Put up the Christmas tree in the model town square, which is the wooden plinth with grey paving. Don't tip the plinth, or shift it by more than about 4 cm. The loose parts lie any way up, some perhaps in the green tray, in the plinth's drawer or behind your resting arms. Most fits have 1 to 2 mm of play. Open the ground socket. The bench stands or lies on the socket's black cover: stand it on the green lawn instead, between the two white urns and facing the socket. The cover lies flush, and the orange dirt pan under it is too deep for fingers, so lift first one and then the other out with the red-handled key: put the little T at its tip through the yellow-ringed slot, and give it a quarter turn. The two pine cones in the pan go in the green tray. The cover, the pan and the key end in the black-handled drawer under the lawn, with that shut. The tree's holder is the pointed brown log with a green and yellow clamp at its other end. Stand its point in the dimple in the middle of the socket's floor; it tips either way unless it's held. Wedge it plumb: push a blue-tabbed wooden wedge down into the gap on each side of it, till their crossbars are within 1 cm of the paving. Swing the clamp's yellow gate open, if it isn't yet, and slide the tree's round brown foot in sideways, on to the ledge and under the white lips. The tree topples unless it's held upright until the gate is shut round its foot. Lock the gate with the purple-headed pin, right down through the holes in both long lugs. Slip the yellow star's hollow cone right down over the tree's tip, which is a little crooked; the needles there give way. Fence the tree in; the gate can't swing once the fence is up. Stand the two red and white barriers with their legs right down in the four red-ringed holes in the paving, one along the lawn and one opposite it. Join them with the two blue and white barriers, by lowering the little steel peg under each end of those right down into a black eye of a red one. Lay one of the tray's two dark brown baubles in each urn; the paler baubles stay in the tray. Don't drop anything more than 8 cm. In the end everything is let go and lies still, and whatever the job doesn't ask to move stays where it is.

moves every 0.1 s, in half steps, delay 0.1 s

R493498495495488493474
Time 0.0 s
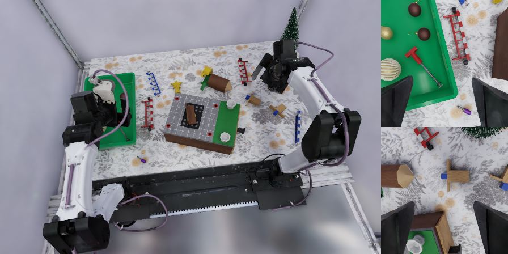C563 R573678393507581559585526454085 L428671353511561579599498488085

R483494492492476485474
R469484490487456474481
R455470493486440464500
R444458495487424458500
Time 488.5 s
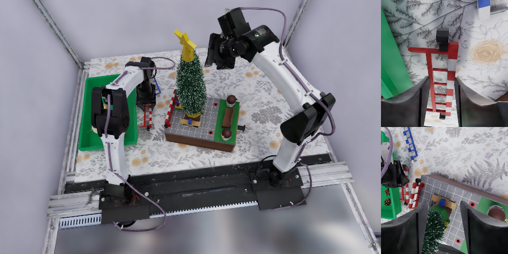C563 R516648392467574559593534510047 L444713385490599510599509510034

L511450507512500497490
L511450511514500498490
L511450511514500498490
L511454511512500497490
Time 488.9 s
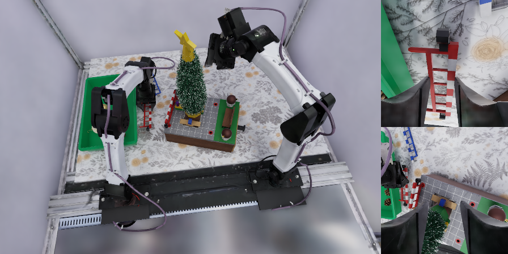C563 R516648392467574559593534510047 L444712385490599511599509510034

L509464509510500499490
L507482507506498499490
hold
L498510498
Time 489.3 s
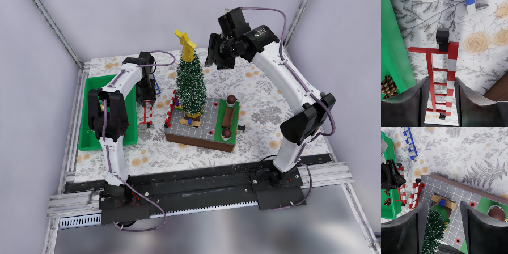C563 R516648392467574559593534510047 L445706386492598517599507510034

L496510498
L496510498
L496510498
L496510498
L498510498
L498510498
L498510496
L498508496
R511502495497498492500 L501492492
R523504493492496483500 L504476486
R527502495492494479500 L503450490
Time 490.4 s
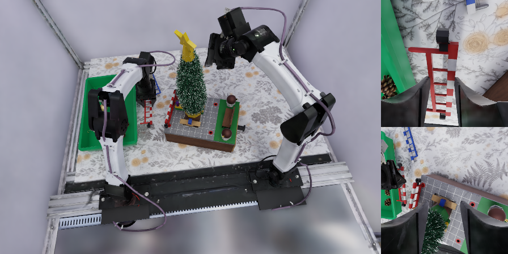C563 R516646392467573559593534510047 L445706386491598516599507510034

R527512497489494475500 L504426496
R523530495487494476500 L506382515510502497490
R519536492486496478500 L509354529519502496490
R519536490490498483500 L513338526523502493490
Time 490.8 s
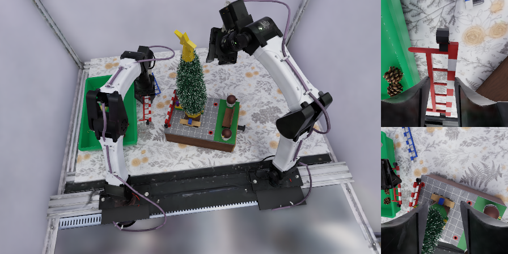C563 R517644392469575558594531512047 L446694388492598519599506511034

R517528494492498485500 L516332520525500491490
R514524498493498487500 L552366520520490470490
R514524498493498487500 L588402522514482451490
R510522499495500489500 L638466544505476426490
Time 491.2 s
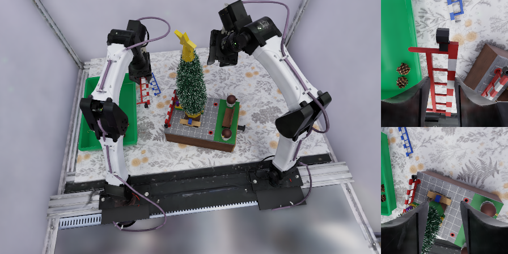C563 R519645391470577556595528512047 L449667395499592539599495515034

R508516501497500492500 L672512563496476411490
R504508500 L687532566485476402490
R500504500 L691524573486476400490
L686504566482478397490
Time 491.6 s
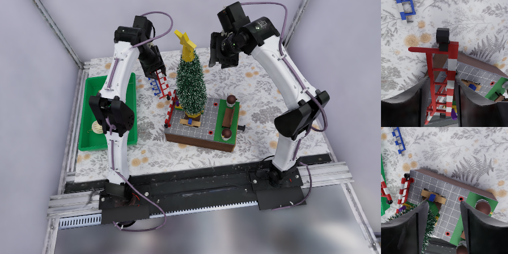C563 R520647392474579555596524511047 L470674403527590534587462531034

L680488558478480397490
R496498500 L672478545472486398490
R496498500 L667476536465490401490
R496498500 L654470528465500405490
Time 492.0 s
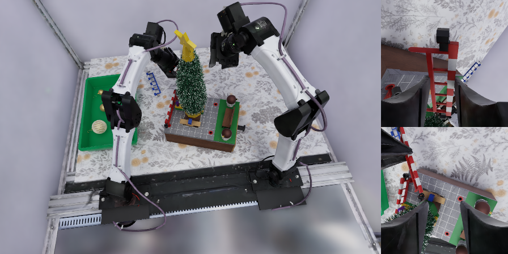C563 R520648392474579555596524511047 L491678410558577527560437549034

L644462523469506408490
L613436515491512420490
L584412508512516431490
L550404500526514449490
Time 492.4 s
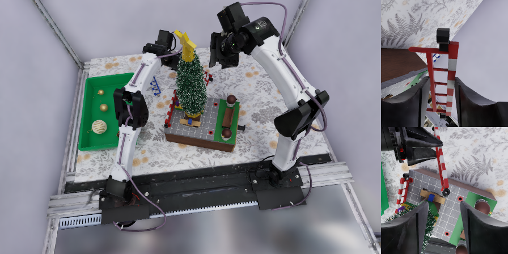C563 R520648392474579555596524511047 L508682413579558519537429560034

L529380497539512460490
L519366496542512469490
L515366494540512472490
L513390491531512477490
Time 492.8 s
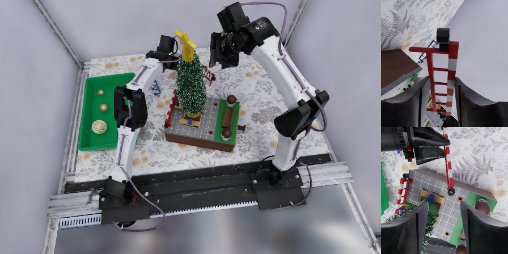C563 R520648392474579555596524511047 L510677414585548523530421554034

L510422487520512482490
L508440487516510488490
L508444485514510488490
L508448487511510489490
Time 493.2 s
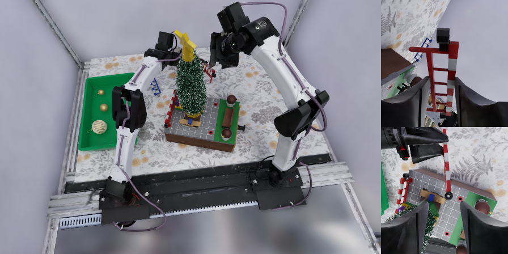C563 R520648392474579555596524511047 L511673414587544524528418550034

L505452489511508491490
L503466492509506495490
L502480498506502497490
L502492500
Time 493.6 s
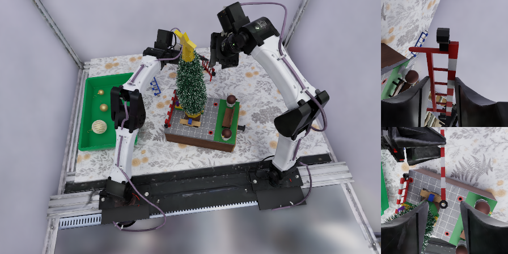C563 R520648392474579555596524511047 L511668413589539522526415546034

hold
hold
L500504500
L500506500
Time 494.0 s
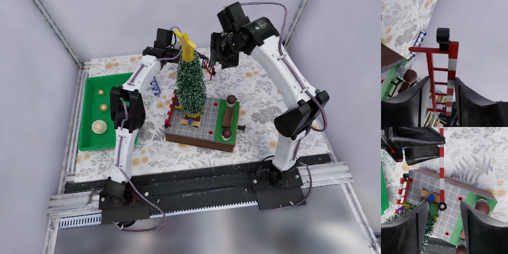C563 R520647392474579555596524511047 L512667413590538522525414545034

L500506500
L500506502
L500506502
L500506502
L498504502
L500504502
R484508514504498502500 L498506502
R470516529507498505500 L500504502
R471532539506498503500 L500504502
R477552544 L498504502
R484566534494500497500 L498504502
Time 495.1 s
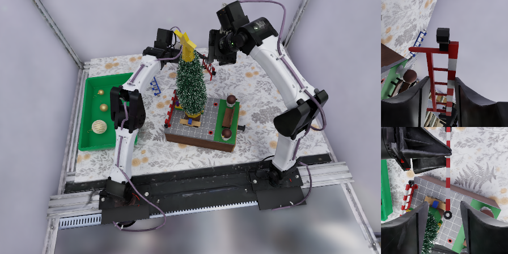C563 R517648396471575559596527513047 L512667413590538522525414545034

R489568527493500495500 L500504502
R495552509493500495500 L500504502
R500538498493500495500
R505528493493500495500
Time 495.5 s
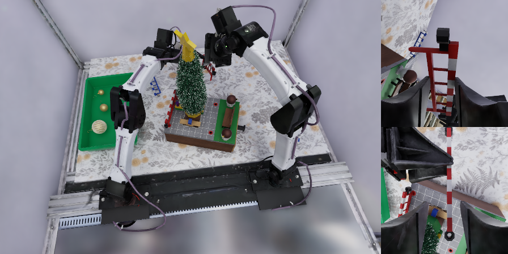C563 R515654399472577557596526512047 L512667413589539523525414545034

R505522493493500495500
R505522493493500495500
R505522493493500495500
R505522493493500495500
R505522495493500495500
R505522493493500495500
R505520493495500495500
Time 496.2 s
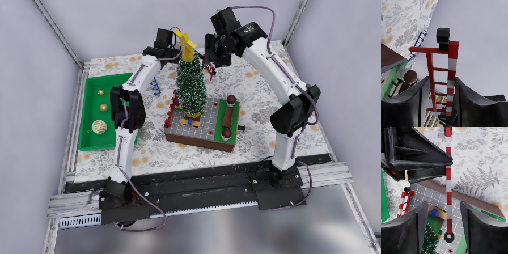C563 R515655399473578557596525512047 L511667413589539523526415545034

R505514493
R505510493
R504500496
R502498498
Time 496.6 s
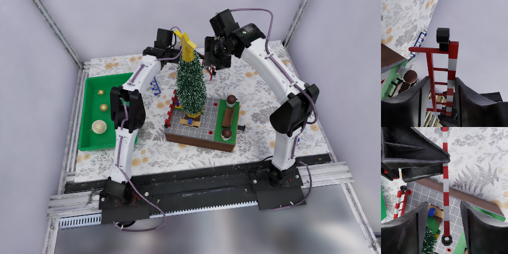C563 R516657399474579555596524511047 L511667413589539523526415545034

R502496498
R502494500
R502494500
R502492500
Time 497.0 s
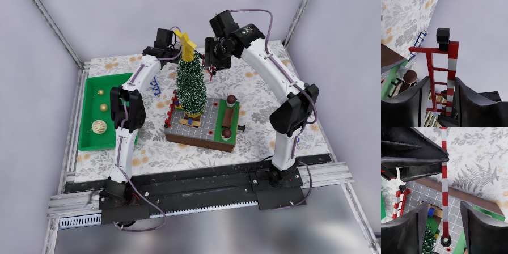C563 R516658398474580554597524511047 L512667413589539523526414545034

R500492500
R502494500
R502492500
R502492500
R500494500502500500460
R500492500502500502460
R500494500502500502464
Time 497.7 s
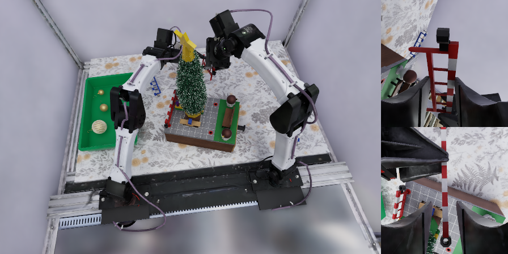C563 R516658398475580555597523511007 L511667413589539523526414545034

R500492500502500502493
R498494500502498502494
R498494500502498502494
R498494500
R498494500
R498494500
R498494500
R498494500 L498504500
R498496500 L498504500
R498496500 L498504500
R498496502 L498504500
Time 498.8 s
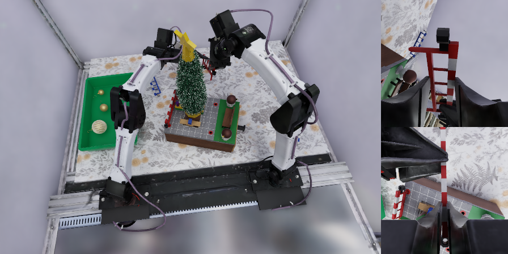C563 R516658398475580555597523511007 L512666413589539523526414545034

R498496502 L498504500
R498496502 L498504500
R498496502 L498504500
R498496502 L498504500
R498496502
R498496502 L500504500498500502520
R498496502 L500504498498500502520
R498496502 L500504500498500500519
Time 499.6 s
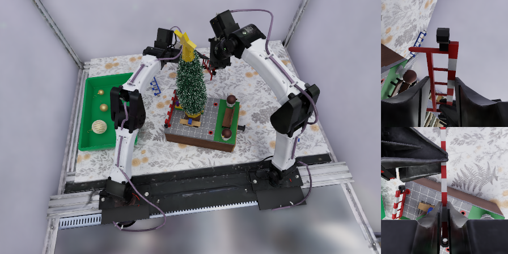C563 R516657398473579555596524512007 L512666413589539523526414545051

hold
R504504502
R504506502
R504506502
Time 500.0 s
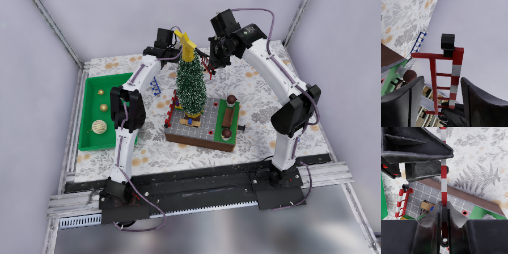C563 R515656398472579555596525513007 L512667413589539523526414545053

R502506502 L486498496
R502506502 L473494493
R502506502 L453484486
R502506502 L434466482
R503502508 L399488486509494525500
R507502511502504496494 L373514487514492550500
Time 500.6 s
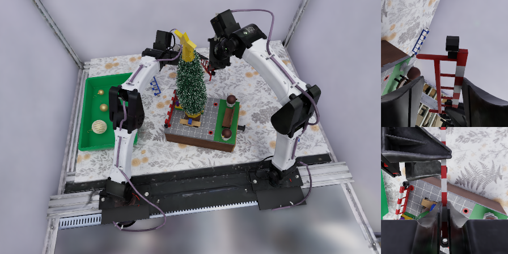C563 R515657397471579553596526513007 L507668411589540522527416546054

R507502511502506496494 L366542492522488573500
R503504508 L371558497528486586500
R498508504 L384556490533490593500
R496510500 L386548491535494595500
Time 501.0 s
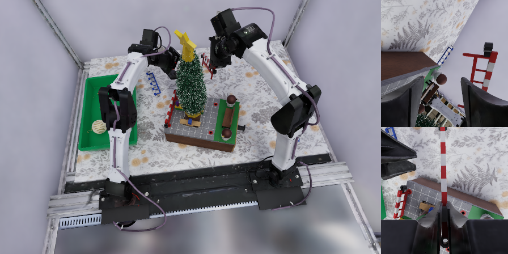C563 R516656398474578556597523511007 L489679412569566531551426544054

R494510499 L387542501539492595500
R494508499 L385540517543490594500
R499504494502500502494 L385544519543488596500
R504498486508504503494 L384540527543488594500
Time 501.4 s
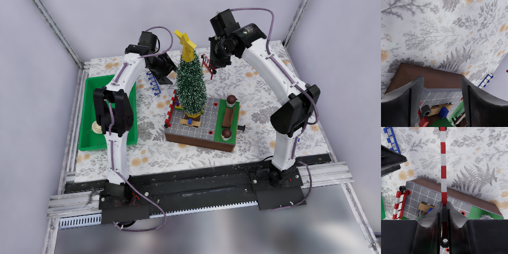C563 R516657399475579556597523511007 L474690410535584541578450537054

R522496470512508501494 L386530529546488592500
R542490451516512498494 L388520531546486590500
R570478422523516495494 L396516524541488581500
R590472404529522493494 L409512521537490575500
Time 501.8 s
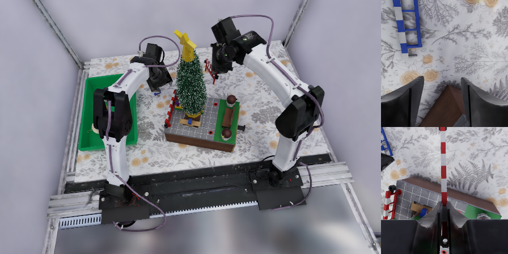C563 R522661394480579558598520508007 L460703408498586551592481535054

R578466372525522489494 L428506532530490554500
R560464354522522484494 L441500543526490535500
R524466352524526485494 L459484541520492520500
R512488346522534481494 L473488527513494512500
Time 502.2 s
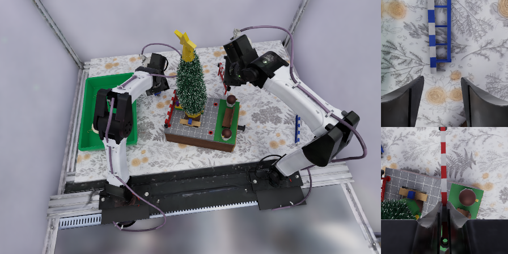C563 R528653374486570570599516504007 L454707410482580558594497535054

R499540371525542477494 L480494514507494509500
R492580398531550475494 L481496510505494509500
R493610437533548474494 L481496510503494506500
R490618463535542474494 L483496510503494506500
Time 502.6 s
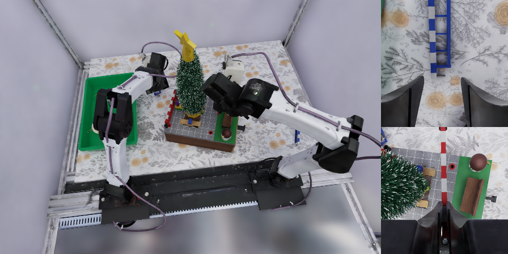C563 R520661354499563578599509494007 L453706410481579558594497535054

R496600481531532477494 L483498510503496506500
R505576489529524479494 L483498510503496506500
R509552495521516490494 L485498508503496506500
R510542499519510496494 L487498509504496504500
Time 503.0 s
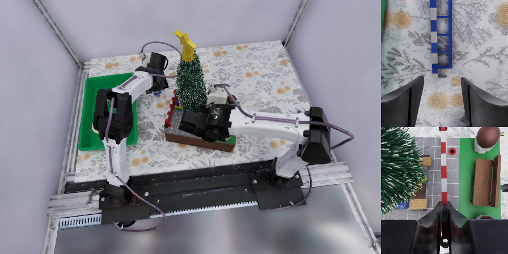C563 R514676351512556582599503483007 L452706410479578558594499535054

R522528501513506493494 L493498507
R524514499511502489494 L497500506
R525506497510502487494 L502500504
R527504497510500485494 L502498502
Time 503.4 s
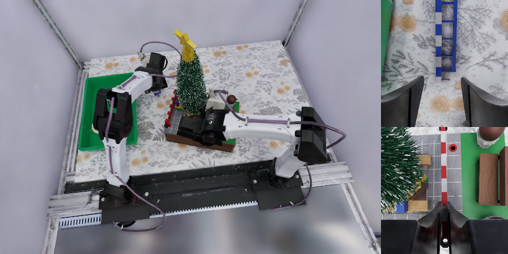C563 R514679351513554583598506481007 L451706411477577559593500537054

R527506495508500483494 L502498502
R529506495508500483494 L502496502
R527506495508500483494 L502496502
R529506495508500483494 L502496500
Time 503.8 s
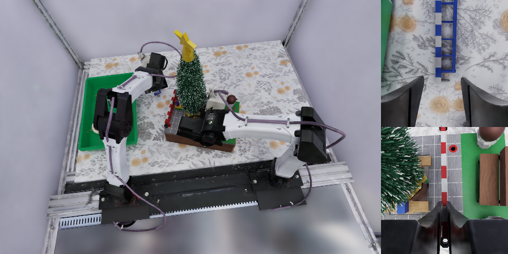C563 R514679351513553583598507480007 L451706411477577559593500537054

R525504495506500485494
R523502497504500486494
R516500500501500490494 L502496500
R510500499 L502496500
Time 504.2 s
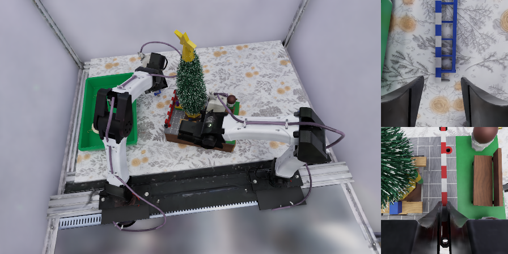C563 R517679351516550585598502480007 L451706411477577559593500537054

R504502498
hold
hold
hold
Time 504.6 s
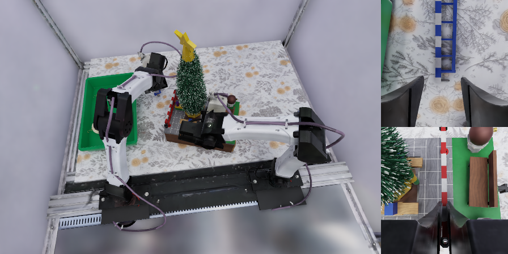C563 R517679351517550585598500480007 L451706411477577559593500537054

hold
R498506500
R498510502500500496494
R498516502499500494494
R494518501499500494494
R494518501499500494494
R496516502499500494494
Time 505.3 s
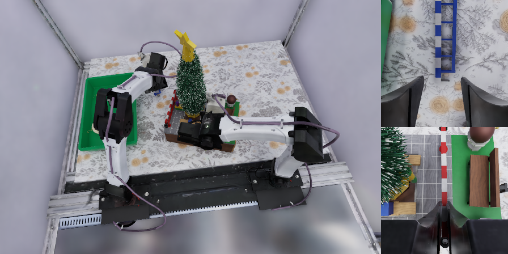C563 R517682351519550585598496480007 L451706411477577559593500537054

R496510502
R496506502
hold
hold
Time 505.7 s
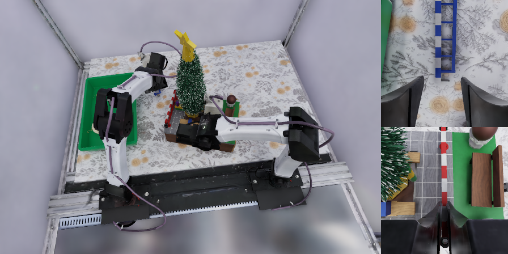C563 R517684351520550584598494480007 L451706411477577559593500537054

hold
hold
R498498502500500500514
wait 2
R498498502500500502492
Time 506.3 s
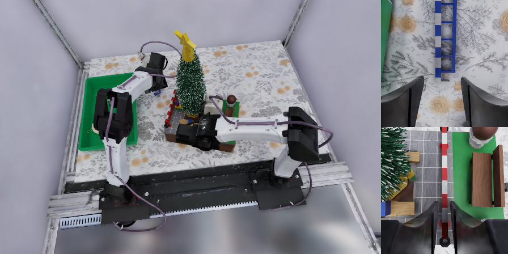C563 R517684351520550584598494480020 L451706411477577559593500537054

R498496502500500502491
R498496502500500502493
hold
hold
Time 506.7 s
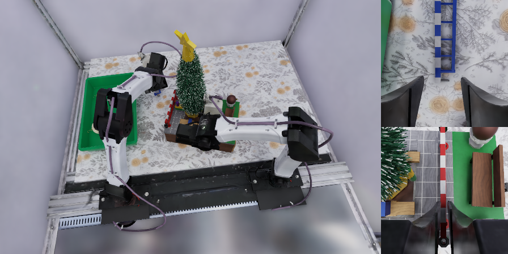C563 R517684351520550584598493481011 L451706411477577559593500536054

hold
R494498501
R488500503
R488500501
R490502501
R494504501
R496502502
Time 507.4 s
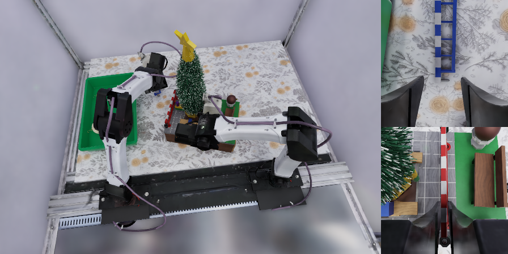C563 R516684351520550584598494481011 L451706411477577559593500536054

R496502502500500500512
R496502500500500500512
R496502500500500500509
hold
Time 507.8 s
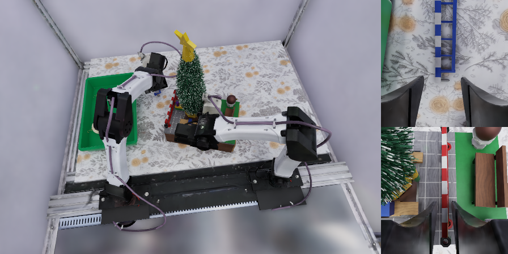C563 R516684351520550584598494481023 L451706411477577559593500536054

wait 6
R501492488 L499502512504500500500
R503484478500502498500 L497502524506498501500
R497468455 L496506532508498501500
R493458439498500498500 L496512538508498503500
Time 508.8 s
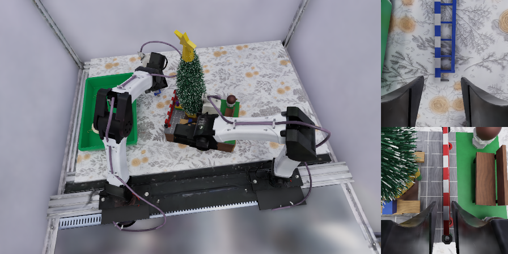C563 R514682349519550585598495481023 L451704413477576561593499536054

R519446462498490498500 L493536539504500502500
R545436493496480498500 L493560539500502502500
R584428540496468498500 L488576537
R606418573494454497500 L486580535
